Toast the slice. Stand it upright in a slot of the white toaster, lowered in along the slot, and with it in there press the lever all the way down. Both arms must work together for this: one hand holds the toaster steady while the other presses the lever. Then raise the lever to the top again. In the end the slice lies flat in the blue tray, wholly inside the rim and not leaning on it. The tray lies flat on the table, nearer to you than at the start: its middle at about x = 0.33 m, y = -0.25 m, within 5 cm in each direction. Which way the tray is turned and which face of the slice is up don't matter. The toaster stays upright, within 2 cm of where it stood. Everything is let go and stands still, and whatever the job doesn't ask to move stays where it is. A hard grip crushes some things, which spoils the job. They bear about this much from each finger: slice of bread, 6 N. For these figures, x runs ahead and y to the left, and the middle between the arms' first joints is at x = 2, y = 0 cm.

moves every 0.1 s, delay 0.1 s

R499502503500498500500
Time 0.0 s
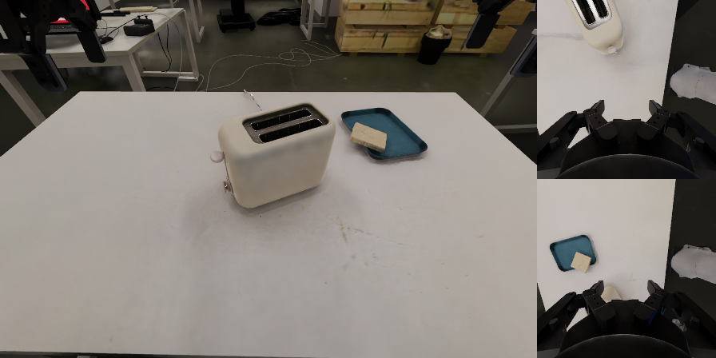C546 R568529327500600500498500400085e567445208 L441533327498600497500497400085e442445211

R499504506499496499500
R497510515498492498460
R496514523498488497460
R495517529497485497460
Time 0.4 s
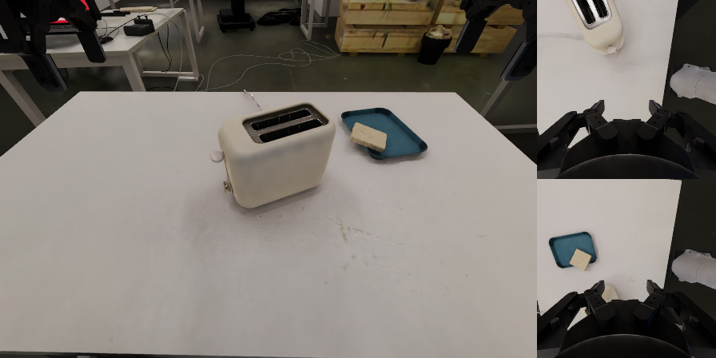C546 R567531330502600499507499400077e567443213 L441533327498600497500497400085e442445211

R495518530497484496460
R497511520498490497462
R497512520498490497471
R497514523497485497481
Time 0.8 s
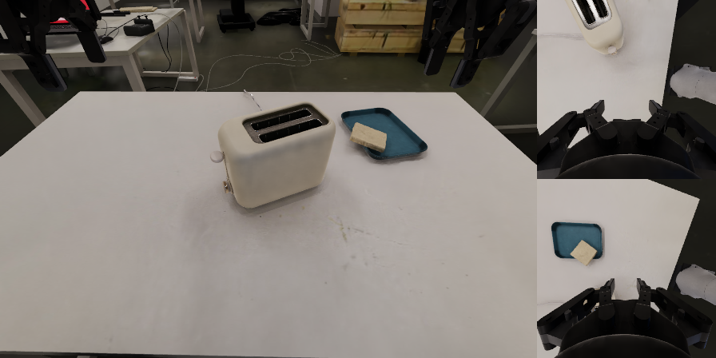C546 R565538340507600496526494404039e568439229 L441533327498600497500497400085e442445211

R496513522498489497491
R496515523498490497500
R497512524498486497500
R496511520498489498500
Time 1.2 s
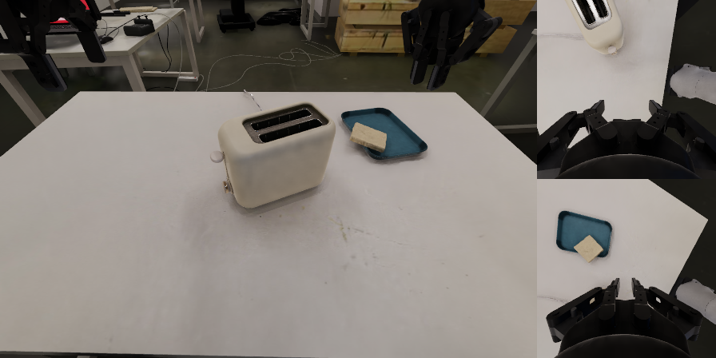C546 R564543348512599495543490410025e567437240 L441533327498600497500497400085e442445211

R496515523497489497500
R497514524498485496500
R496511520498490497500
R496515522498490498500
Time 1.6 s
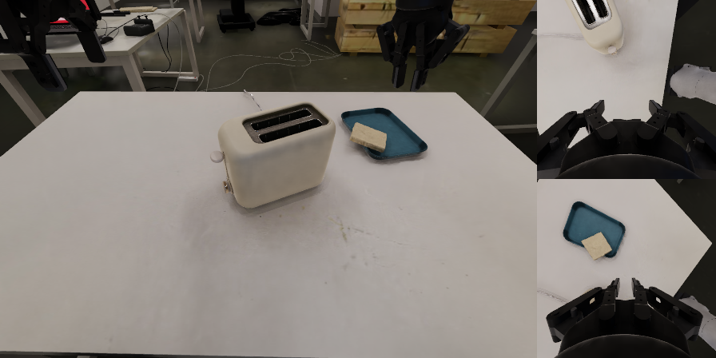C546 R562549358517598494558485420025e565438253 L441533327498600497500497400085e442445211

R498514525497485497500
R496511520498490497500
R495515522498490497500
R497514525498485497500
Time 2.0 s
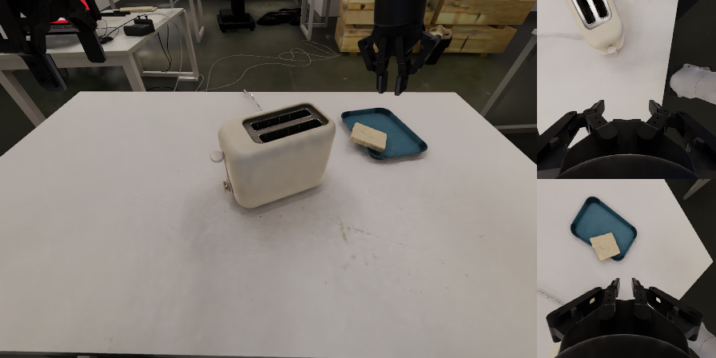C546 R560555366522597494570480432025e564440265 L441533327498600497500497400085e442445211

R497512520498490497500
R496515522497490497500
R496514525497485496500
R496511521499489498500
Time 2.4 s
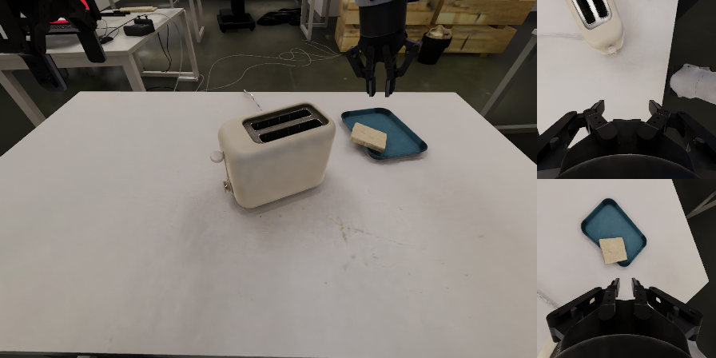C546 R559560375527596495581475447025e562443274 L441533327498600497500497400085e442445211

R497516521498490498500
R497514524498485497500
R496511521498490497500
R495515522498490497500
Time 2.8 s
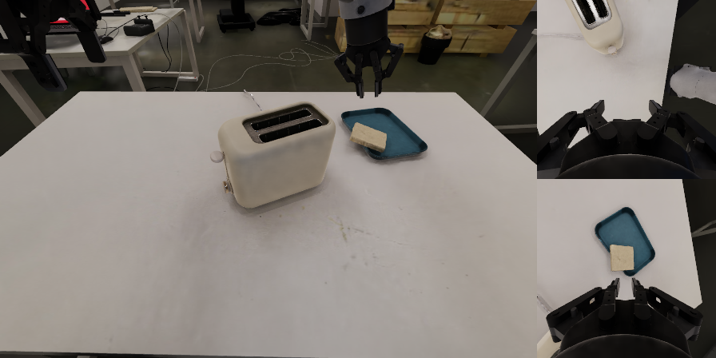C546 R557566384531595498588470463025e560448283 L441533327498600497500497400085e442445211

R497514525497485496500
R496512522498489497500
R495517521498490497500
R497516523498486497500
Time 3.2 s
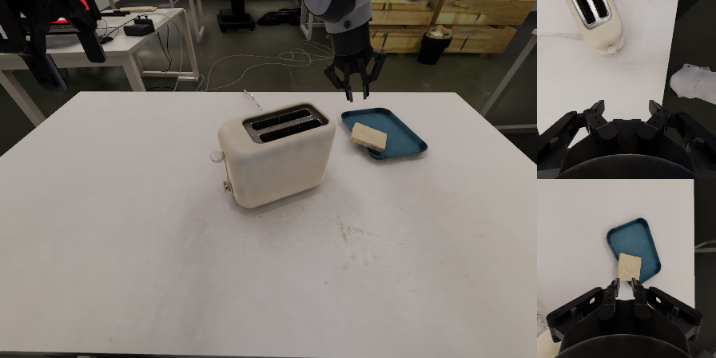C546 R556572392535594500592465480025e558454292 L441533327498600497500497400085e442445211

R496514521498490498500
R497520520498491498500
R497519521498487497500
R496518521498489497500
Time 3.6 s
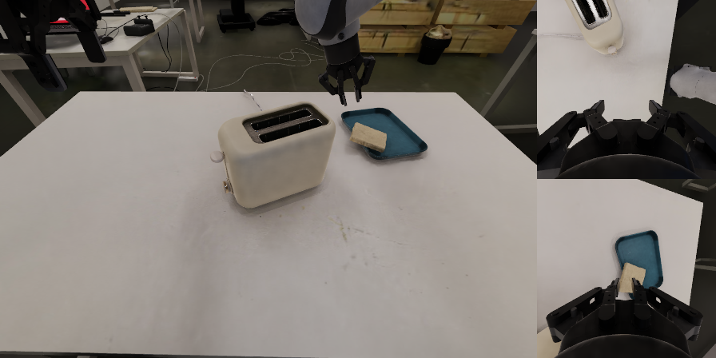C546 R554579400538592503592462497025e557460299 L441533327498600497500497400085e442445211

R497519517498492497500
R498514515499493498500
R498512512499493498500
R498511510499494499500
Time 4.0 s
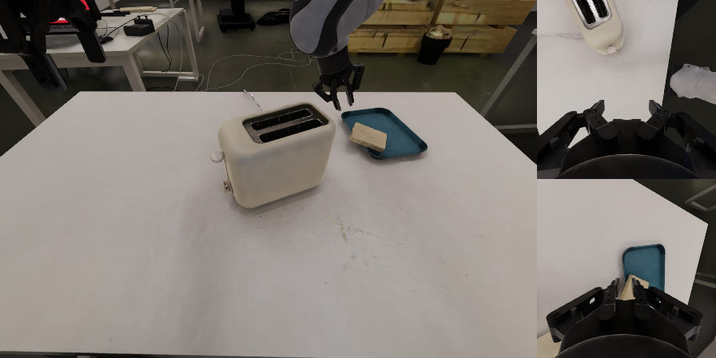C546 R553586407540591506591459510025e556467305 L441533327498600497500497400085e442445211

R499509509499496499500
R499507507500497499500
R500506506500497499500
R499506505
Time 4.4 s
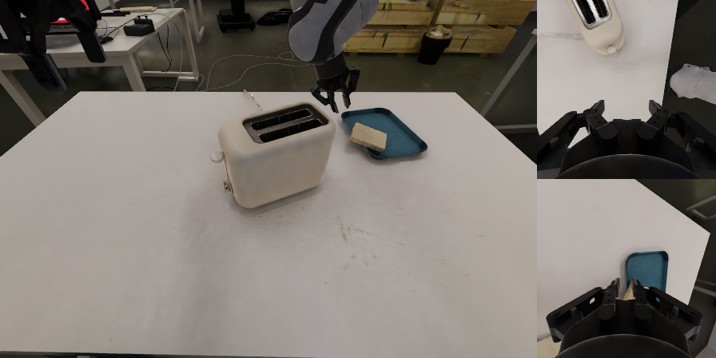C546 R552589410541591508590458515025e555470307 L441533327498600497500497400085e442445211

R499506506500497499500
R500506506499497499500
R500505504
R500503503
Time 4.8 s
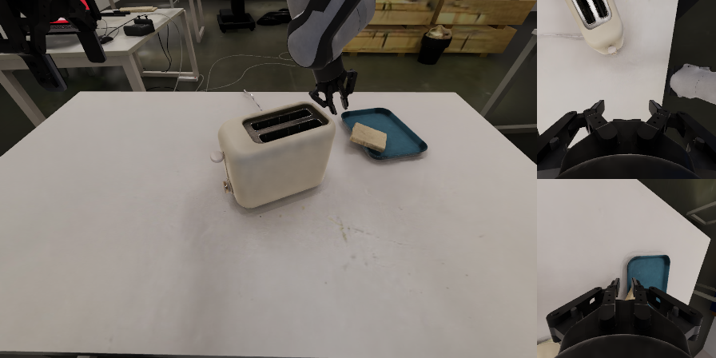C546 R552591411542591509589457519025e555472309 L441533327498600497500497400085e442445211

hold
hold
hold
R502503500
R503506501
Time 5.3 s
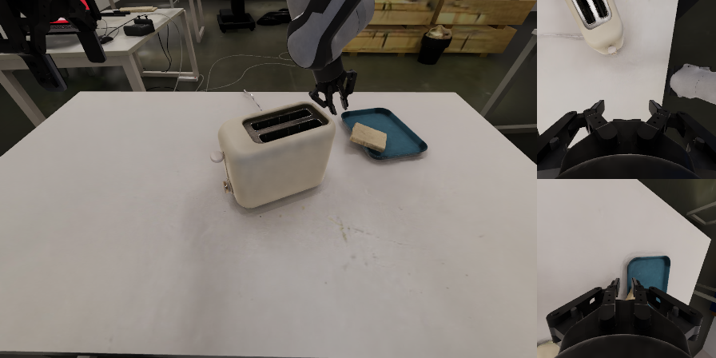C546 R552592412542590509589457519025e555473309 L441533327498600497500497400085e442445211

R507513502
R509516503
R508513502
R506509502
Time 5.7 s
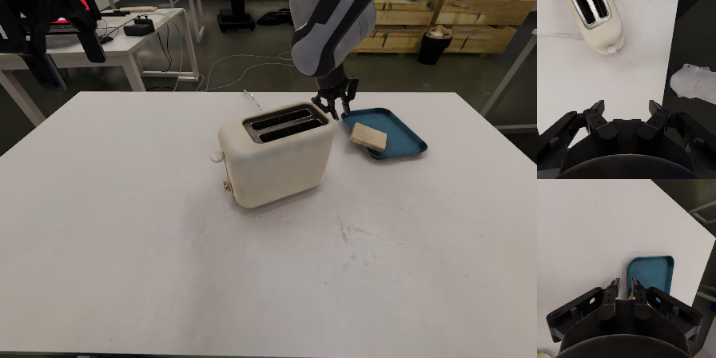C546 R555597412542591508589458519025e555475311 L441533327498600497500497400085e442445211

R504506502
R505508502
R505508502
R504506502
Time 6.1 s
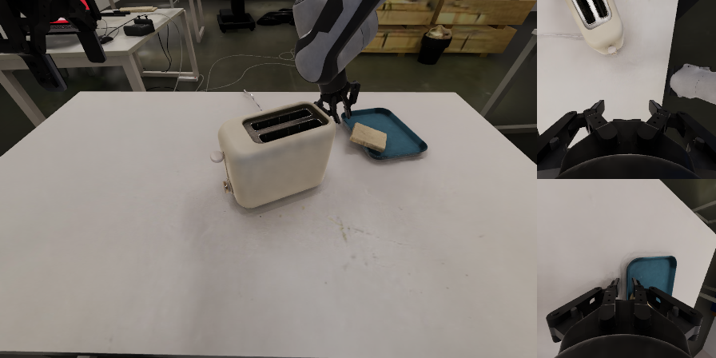C546 R557600412542591508589458519025e556477312 L441533327498600497500497400085e442445211

R502503502
R503504502
R504506501
R503505501
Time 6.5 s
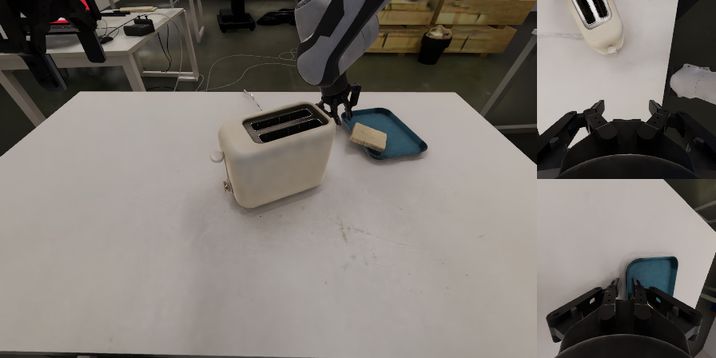C546 R558601413542591508589458519025e556478313 L441533327498600497500497400085e442445211

R501503501501500500475
R500500501501500500475
R501500501501500500478
R501500500500500500487
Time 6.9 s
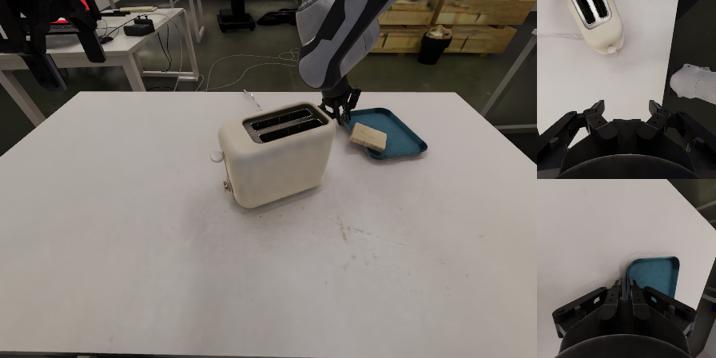C546 R558602413541591508589458519008e556478313 L441533327498600497500497400085e442445211

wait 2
R501498500
R500496500
R500491500
R500486499
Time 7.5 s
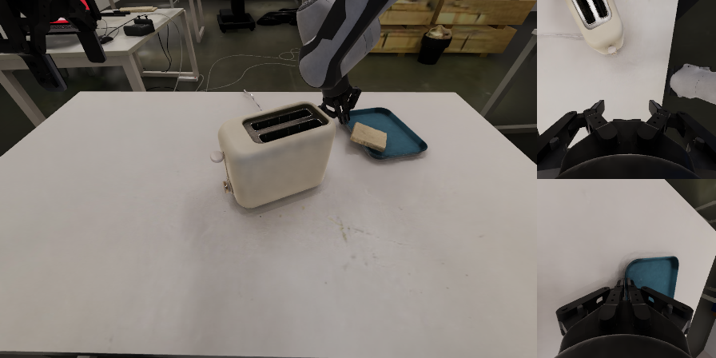C546 R558602413541591509589458519004e556478313 L441533327498600497500497400085e442445211

R501485494500502500496
R502486491500504500496
R503490485499507500496
R504491482499509500496
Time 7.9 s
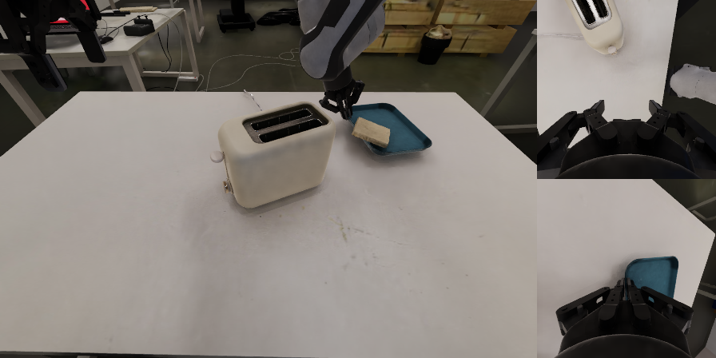C546 R559596411542590507589457515004e557474310 L441533327498600497500497400085e442445211

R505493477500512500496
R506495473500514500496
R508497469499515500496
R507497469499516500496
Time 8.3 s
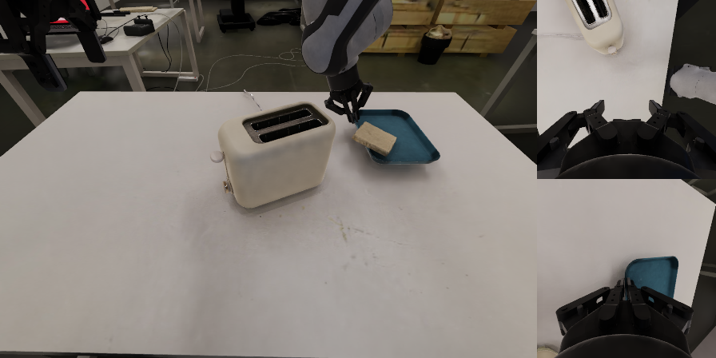C546 R562595401542591499591458498004e557469307 L441533327498600497500497400085e442445211

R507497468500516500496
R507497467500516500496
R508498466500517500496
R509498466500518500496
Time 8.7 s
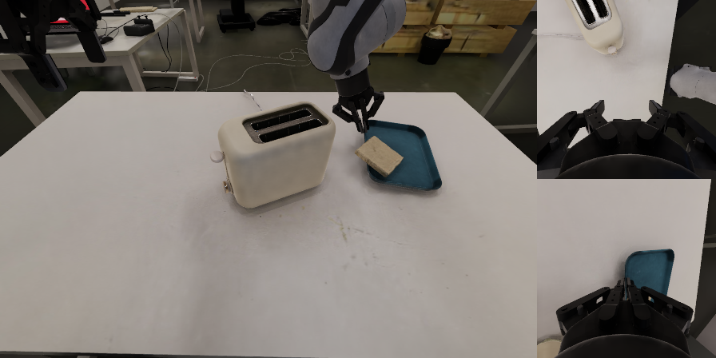C546 R565594388541590489587457476003e558464303 L441533327498600497500497400085e442445211

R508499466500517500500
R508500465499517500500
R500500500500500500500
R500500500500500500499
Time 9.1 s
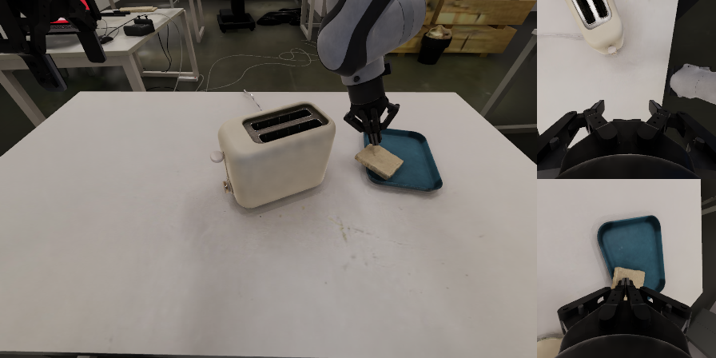C546 R569594376538590480580457459001e559459299 L441533327498600497500497400085e442445211

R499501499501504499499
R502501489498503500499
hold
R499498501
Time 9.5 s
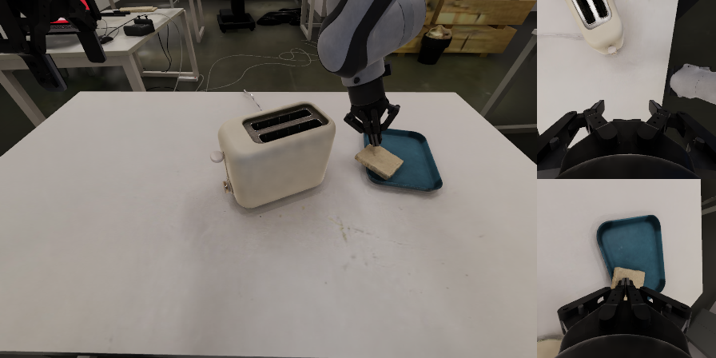C546 R569594376538590480579457457001e559460299 L441533327498600497500497400085e442445211

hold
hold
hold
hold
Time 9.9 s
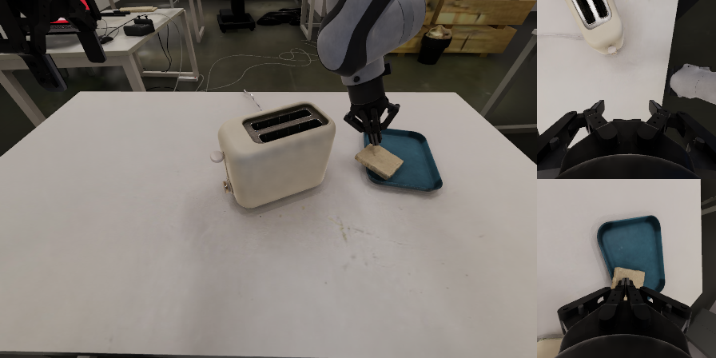C546 R568594376538590480579457457001e559460299 L441533327498600497500497400085e442445211

hold
R500499501
R499498501
R498494503
R498491505
R497491510500497500499
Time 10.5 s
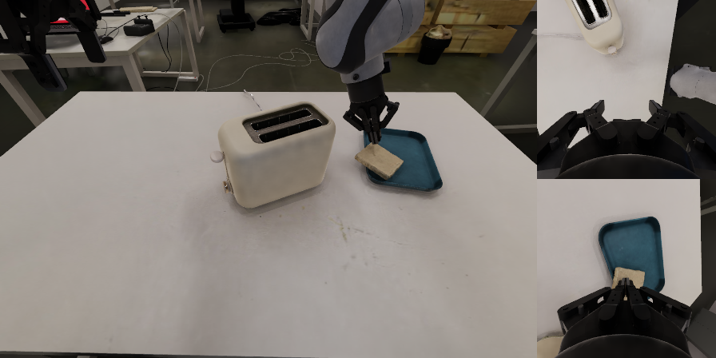C546 R568592377538590480579457457001e559460299 L441533327498600497500497400085e442445211

R495494513500495500499
R493499518500492500519
R493502521500490500519
R495503518501491500518
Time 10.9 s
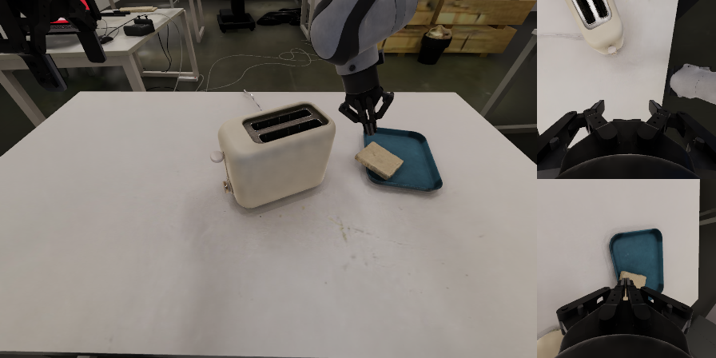C546 R565590382539590483583457465008e558460299 L441533327498600497500497400085e442445211

R497502514501493500508
R498501511500494500500
R497501511500495500500
R498502509500496500500
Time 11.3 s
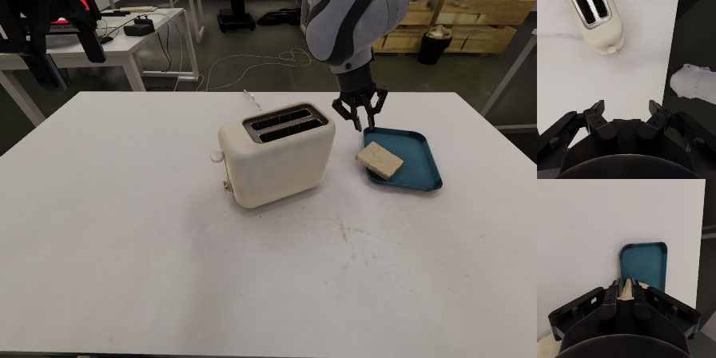C546 R564591388540591487587458473021e558463302 L441533327498600497500497400085e442445211

R498502507500496500500
R499501507
R499502507501497500500
R499502507501496499500
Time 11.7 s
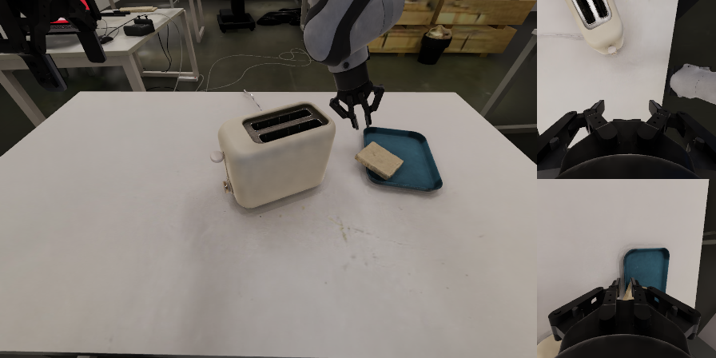C546 R563591391540591489588458478021e558464303 L441533327498600497500497400085e442445211

R498501506
R499501503
hold
hold
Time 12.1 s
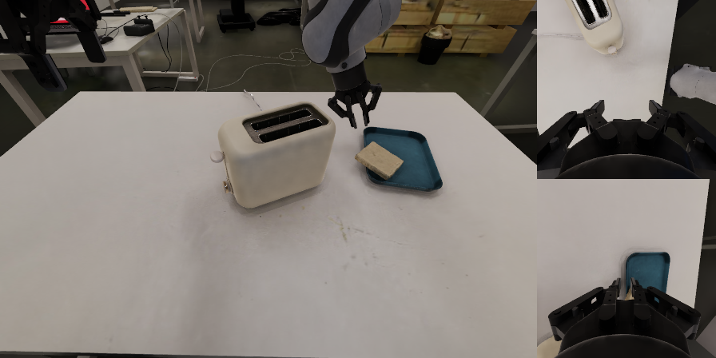C546 R562591392541591491588458480021e557465303 L441533327498600497500497400085e442445211

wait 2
R502503500
R503505500
R505512500
R507516499
R506513499
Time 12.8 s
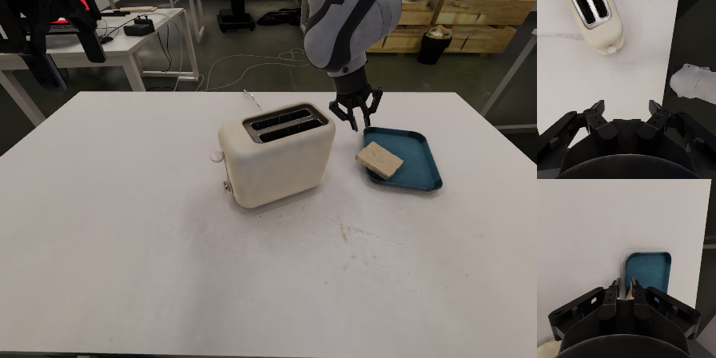C546 R564594392541591491588458480021e557466304 L441533327498600497500497400085e442445211

R504509500
R503506500
R504509500
R504509500
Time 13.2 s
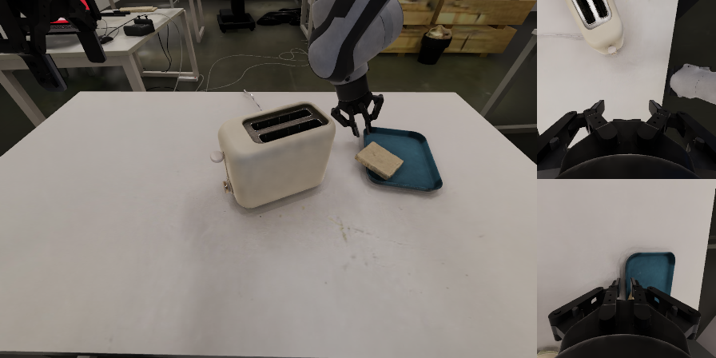C546 R566599392541591491588458480021e558467306 L441533327498600497500497400085e442445211

R503507500
R503505500
R503506500
R503506500
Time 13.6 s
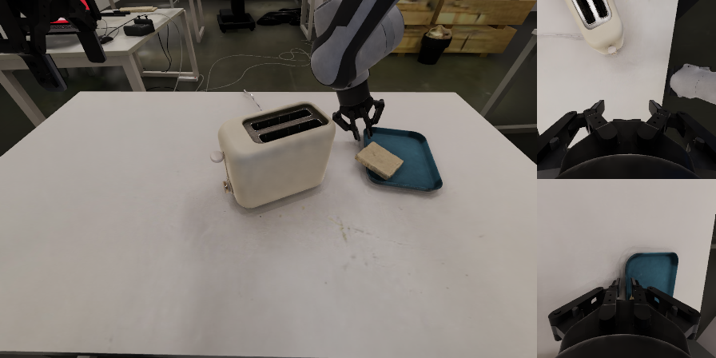C546 R567601391541591491588458480021e558469307 L441533327498600497500497400085e442445211

R501504500
R500501500500500500479
R500500500500500500479
R500500501500500500482
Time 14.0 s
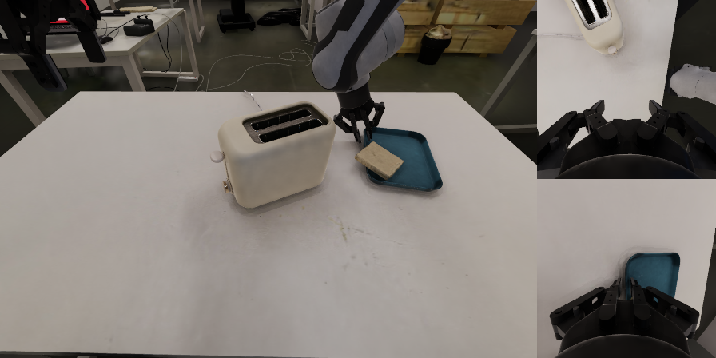C546 R568603391541591491588458480013e558469308 L441533327498600497500497400085e442445211

R500500501500500500492
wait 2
R500498500
R500497500
R500492500
R500487499
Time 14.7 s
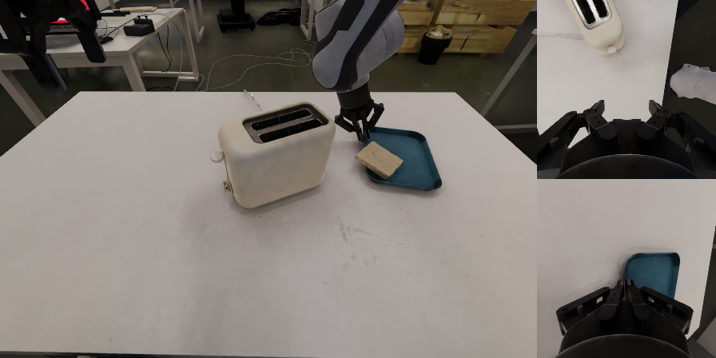C546 R568602392541591491588458480004e558469307 L441533327498600497500497400085e442445211

R500486498
R500490498
R500497498
R500499498
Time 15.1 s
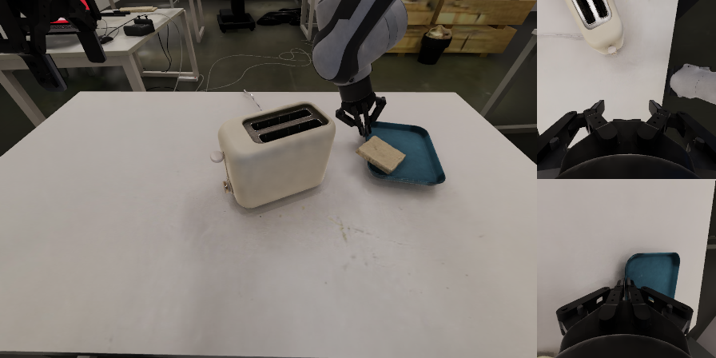C546 R568598392541591491588458480004e558467306 L441533327498600497500497400085e442445211

hold
hold
hold
hold
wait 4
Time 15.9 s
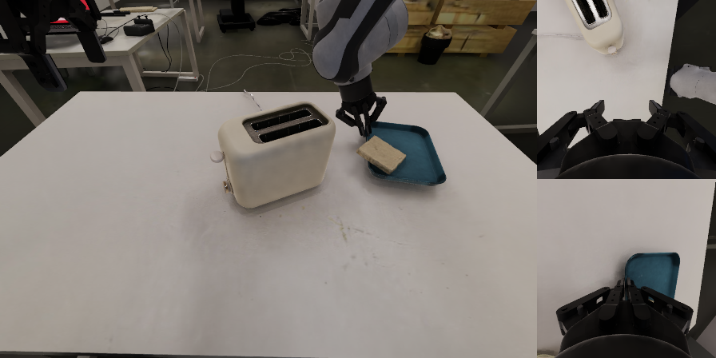C546 R568598391541591490588458480004e559467305 L441533327498600497500497400085e442445211

hold
R501500498500501500496
R501499496500503500496
R503499490500506500496
R504499486500509500496
R505499480500512500496
R506498478500514500496
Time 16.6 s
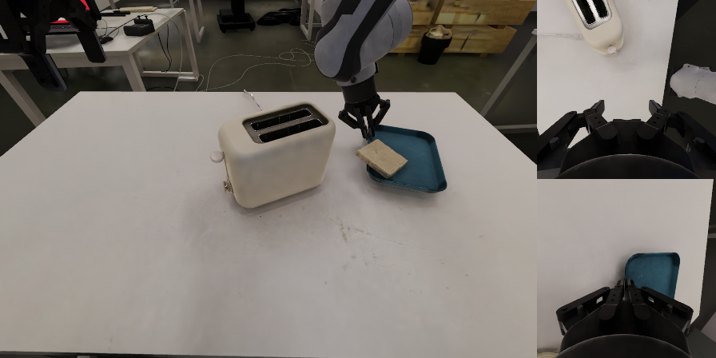C546 R569598386540591486586458470004e559465304 L441533327498600497500497400085e442445211

R507498475500516500496
R507498475501516500496
R507499475501516500496
R506499474500516500496
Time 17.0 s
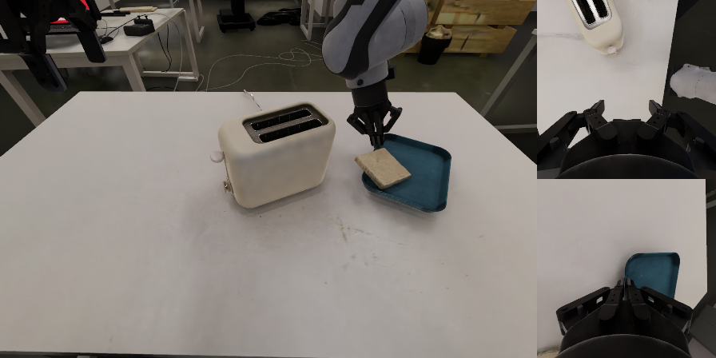C546 R572597376535591477577458451004e561462301 L441533327498600497500497400085e442445211

R506499475500516500496
R507499475500516500496
R507499475500516500496
R507499474500516500496
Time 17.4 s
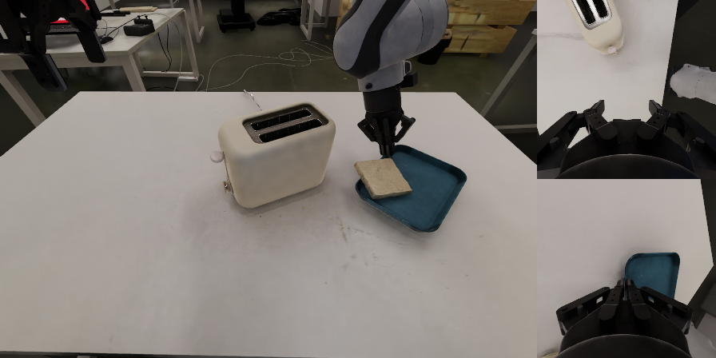C546 R574597366529591469563458434004e563458298 L441533327498600497500497400085e442445211

R507500475501516500496
R506500475501516500496
R506501475500516500496
R506501476500516500496
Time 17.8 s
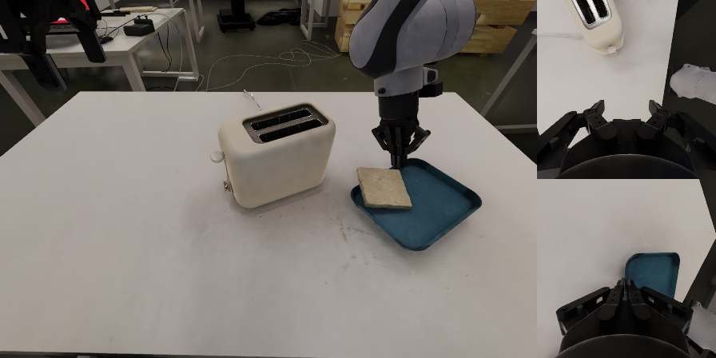C546 R577597355521591463545458421004e565455294 L441533327498600497500497400085e442445211

R504500487501509500496
R503501488501508500496
R503503487500509499496
R504503488500507500496
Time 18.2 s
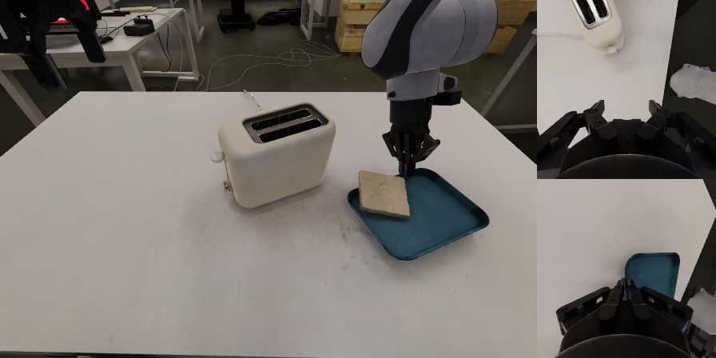C546 R578597348514591460532458415004e566453291 L441533327498600497500497400085e442445211

R503504493501505500496
R501504495501506500496
R501505494500505499496
R502506497
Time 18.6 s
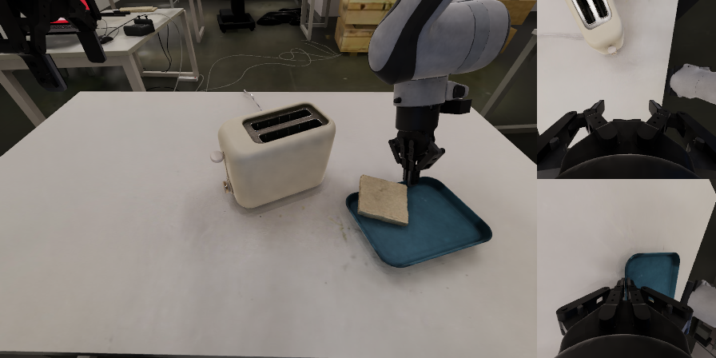C546 R579598344511591459524458413004e567452290 L441533327498600497500497400085e442445211

R501507499
R501509499500501500496
R501506500
R501505502
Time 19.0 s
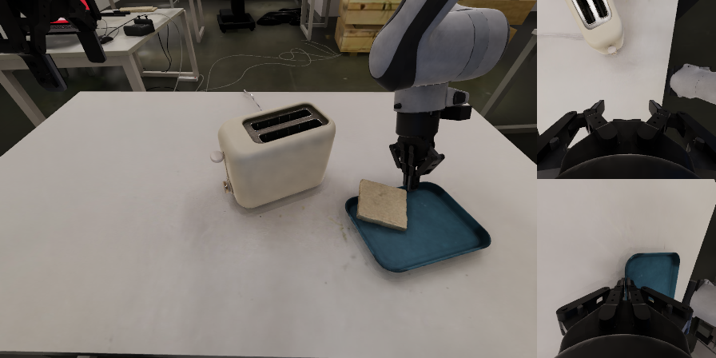C546 R580601343510590459523457412004e567453291 L441533327498600497500497400085e442445211

R501505502
R501505502501500500517
R501504501501500500517
R501501501500500500516
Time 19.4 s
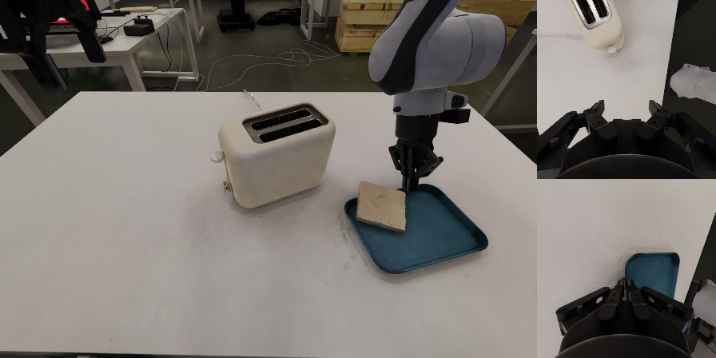C546 R580602343510591459523458412009e567454292 L441533327498600497500497400085e442445211

R500500500500500500507
R500500501
hold
hold
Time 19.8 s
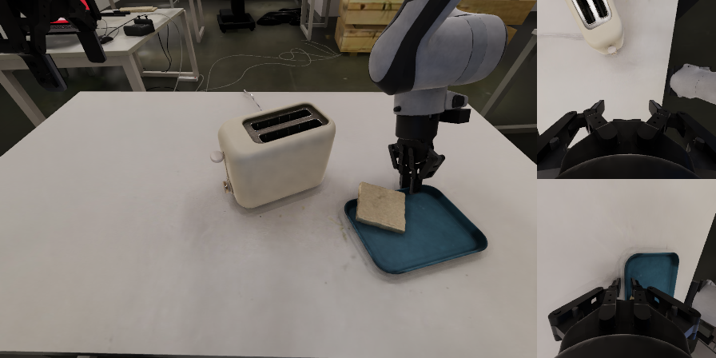C546 R580602343510591459523458412021e567454292 L441533327498600497500497400085e442445211

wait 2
R500497502
R499493504
R498482508
R496474510499501500500
R493475510495503500500
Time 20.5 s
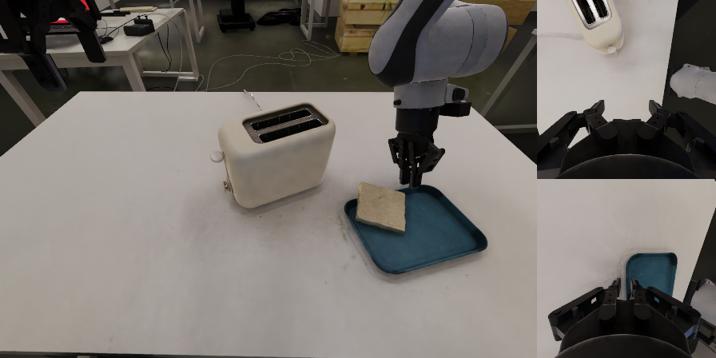C546 R579598346510591460523458412021e567453291 L441533327498600497500497400085e442445211

R490481508492505501500
R486491507488508502500
R485495506486510502500
R484496505484511503517
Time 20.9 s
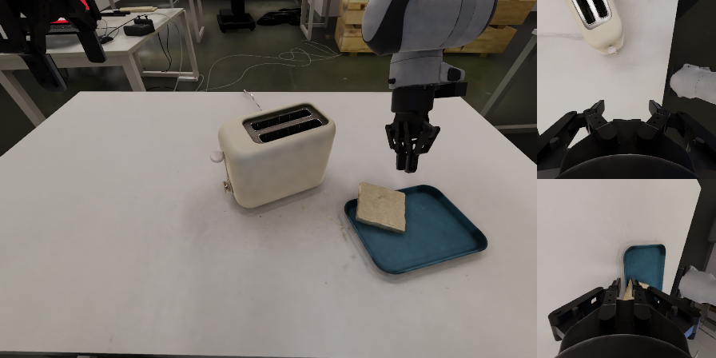C546 R575591348504585448515448416021e567455294 L441533327498600497500497400085e442445211

R483497506484511503517
R483495505483511503514
R483496505483511502505
R483496505484511503500
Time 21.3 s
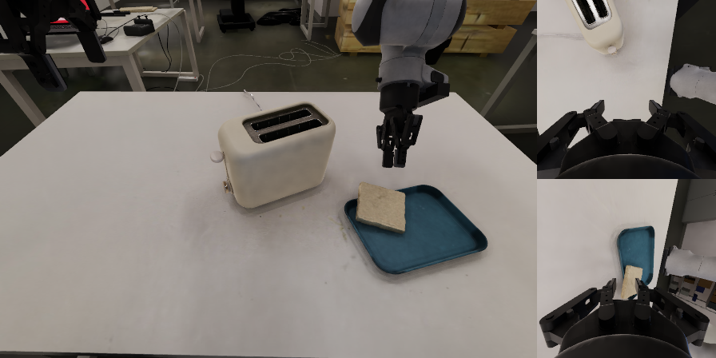C546 R567590349491570429505430429038e567465304 L441533327498600497500497400085e442445211

R486496505487509503500
R491496504490507502500
R492497503492505501500
R492497503493505501500
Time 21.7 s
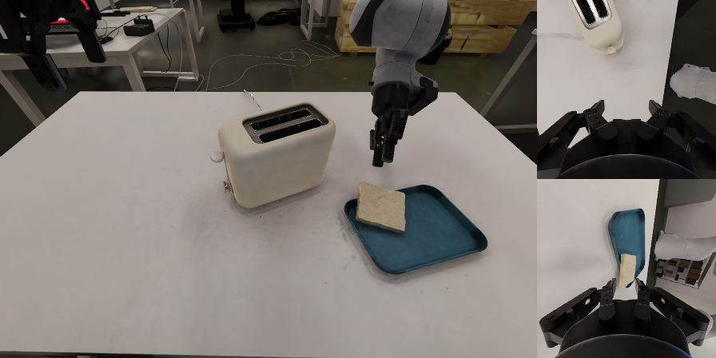C546 R562589351480557420500418442038e569475312 L441533327498600497500497400085e442445211

R492498503493505501500
R493497503493505501500
R496498502495503501500
R496498502496503500500
